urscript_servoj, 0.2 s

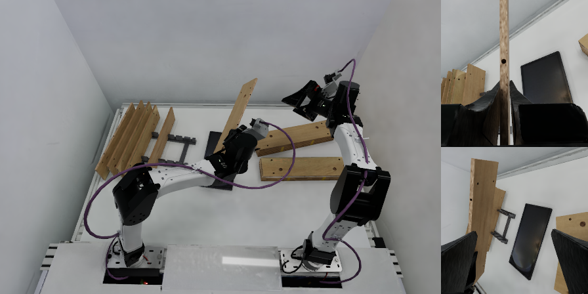R joints -11 98 84 -7 -46 36, 480 -248 311, 76 60 -26, 22 -61 -76, 92. L joints -59 108 80 12 -54 25, 386 -35 264, 99 -6 -16, -14 -79 -60, 8. Camera -178 -6 972, 57 2 -82, 2 -100 -1
servoj([-0.1992, 1.7117, 1.4605, -0.1307, -0.8014, 0.6266]) # right
rq_move(0) # right
servoj([-1.0231, 1.8777, 1.4039, 0.2106, -0.9427, 0.4396]) # left
rq_move(232) # left

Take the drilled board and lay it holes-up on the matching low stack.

servoj([-0.2012, 1.7137, 1.4642, -0.1359, -0.8305, 0.6242]) # right
servoj([-1.0311, 1.8783, 1.4249, 0.2454, -0.9718, 0.4461]) # left
rq_move(255) # left
